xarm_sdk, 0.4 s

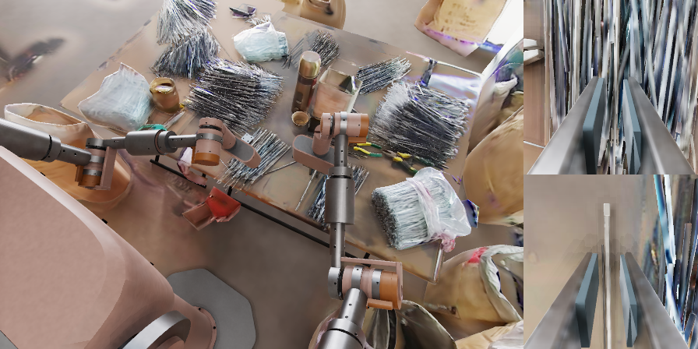R 594 -148 23, 18 2 -98, 10 -99 0, 13. L 511 51 37, 38 -2 -93, -4 -100 0, 11. Camera 101 -276 837, 42 28 -86, 56 -83 0
right.set_servo_cartesian([594.0, -148.0, 23.5, -180.0, -10.7, 5.9])
right.set_gripper_position(143)
left.set_servo_cartesian([510.7, 50.8, 36.9, 180.0, -22.1, -2.4])
left.set_gripper_position(117)

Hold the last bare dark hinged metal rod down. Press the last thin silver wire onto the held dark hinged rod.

right.set_servo_cartesian([593.2, -144.3, 25.3, -179.9, -10.6, 5.9])
right.set_gripper_position(136)
left.set_servo_cartesian([504.5, 73.2, 59.1, 179.9, -21.9, 16.6])
left.set_gripper_position(103)
